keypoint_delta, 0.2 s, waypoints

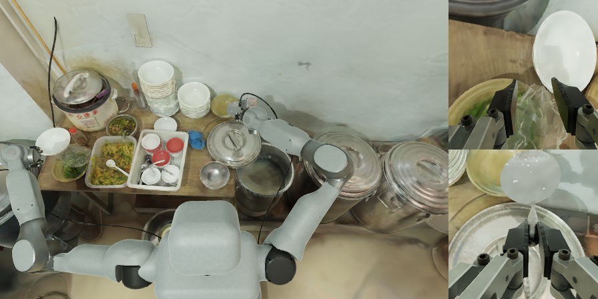R 113 1052 802, -8 79 61, 99 1 12, 12. L -824 1092 578, -30 84 46, -8 -50 86, 32. Camera 1246, 2 87 50, 100 -3 0

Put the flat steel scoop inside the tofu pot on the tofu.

R520492439526506498502505491 L500500500500498504500502496
